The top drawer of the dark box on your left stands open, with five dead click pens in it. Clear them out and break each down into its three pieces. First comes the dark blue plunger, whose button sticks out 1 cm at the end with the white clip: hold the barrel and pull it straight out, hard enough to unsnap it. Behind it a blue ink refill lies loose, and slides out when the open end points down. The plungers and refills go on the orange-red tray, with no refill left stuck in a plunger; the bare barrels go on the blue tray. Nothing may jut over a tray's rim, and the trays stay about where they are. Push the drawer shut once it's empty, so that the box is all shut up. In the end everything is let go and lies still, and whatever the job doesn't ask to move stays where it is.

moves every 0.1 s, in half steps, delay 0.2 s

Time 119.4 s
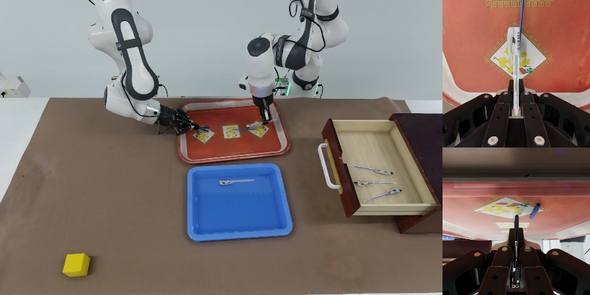C554 R481707423583555509489500599005e409580491 L548705428521598500489502599009e585584521

R500506500 L488508496
R500504500 L494508500
R500504500 L498506502
R500504500 L500504502
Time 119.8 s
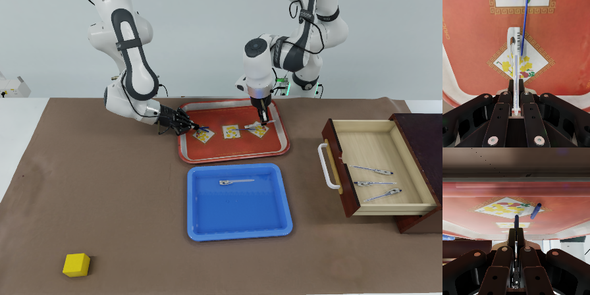C554 R481707423583555509489500599005e409580491 L546705427520598501489501599009e585583518

R500504500
R500504500
R500504500
R500504502500500502516 L496498502502500488491
R500504502500500502516 L492494502502500480491
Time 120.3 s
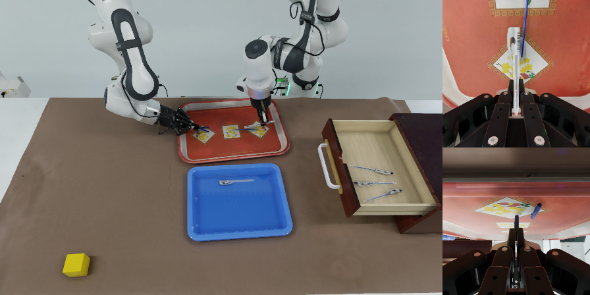C554 R481707423583555509489500599005e409580491 L546706427520598502489500599009e586583517

R500504502500500502516 L480486504506500466491
R502502504500500500505 L472480504510498458491
R494482502 L466480506512498460491
R494480502 L460484500514496476491
